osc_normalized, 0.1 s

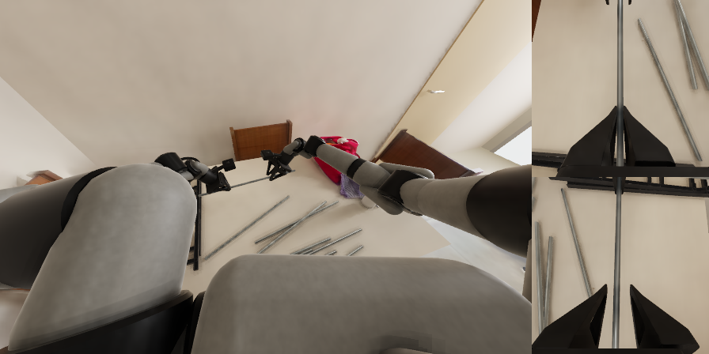R 538 41 115, -23 55 -81, 93 37 -1, 34. L 466 219 111, 20 -51 -84, -93 -36 0, 9. Base. Camera 68 61 599, 69 0 -72, 2 -100 2

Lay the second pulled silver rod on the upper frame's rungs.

[-0.007, -0.011, 0.015, 0.008, 0.005, 0.005, 0.21, 0.000, 0.000, 0.000, 0.000, 0.000, 0.000, 1.00, 0.000, 0.000, 0.000]
